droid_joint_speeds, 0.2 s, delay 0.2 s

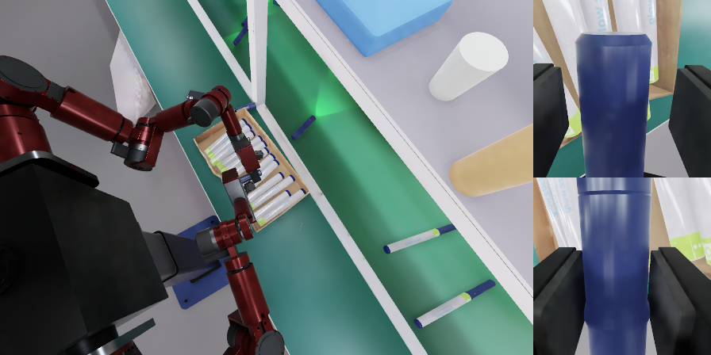R joints 156 -104 15 73 58 -64 -91, 379 69 132, 14 60 -79, -7 -78 -62, 26. L joints -119 -113 118 -87 -27 99 -40, 445 70 129, 0 -62 -78, -7 -78 62, 42. Camera 344 -169 940, 16 25 -96, 87 -49 2

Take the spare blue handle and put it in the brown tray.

[0.00, 0.00, 0.00, 0.00, 0.00, 0.00, 0.00, 0.74, 0.00, 0.01, 0.01, 0.00, -0.01, -0.01, -0.01, 0.52]
